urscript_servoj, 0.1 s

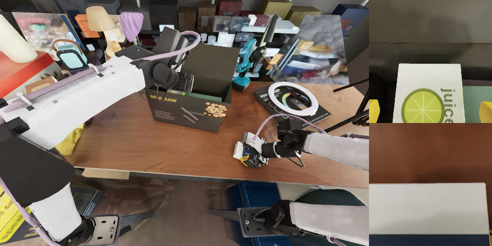R joints -17 88 34 -31 -34 -80, 244 -287 18, 25 52 -82, 90 -43 0, 61. L joints -38 119 114 -43 -15 -17, 466 6 225, 68 -19 -71, -26 -97 0, 80. Camera 52 -4 562, 55 -4 -84, -4 -100 2
servoj([-0.3011, 1.5285, 0.6010, -0.5442, -0.5899, -1.3991]) # right
rq_move(89) # right
servoj([-0.6595, 2.0696, 1.9878, -0.7447, -0.2689, -0.2899]) # left
rq_move(38) # left

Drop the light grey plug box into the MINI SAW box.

rq_move(99) # right
servoj([-0.6586, 2.0829, 1.9955, -0.7501, -0.2645, -0.2926]) # left
rq_move(35) # left
